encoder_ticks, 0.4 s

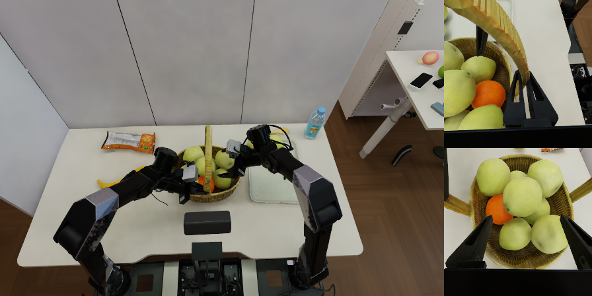R joints 23 110 -82 20 41 -41, 344 -54 152, 20 81 -55, 98 -17 10, 95. L joints -36 102 -66 11 -46 35, 235 10 152, -3 -86 -50, -100 3 0, 8. Camera -137 -23 941, 57 -3 -82, -4 -100 1
2304,3301,1110,2278,2519,1578,95,1633,3206,1296,2170,1521,2450,8

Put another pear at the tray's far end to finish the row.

2373,3371,1111,2184,2480,1635,97,1633,3206,1296,2170,1521,2450,0
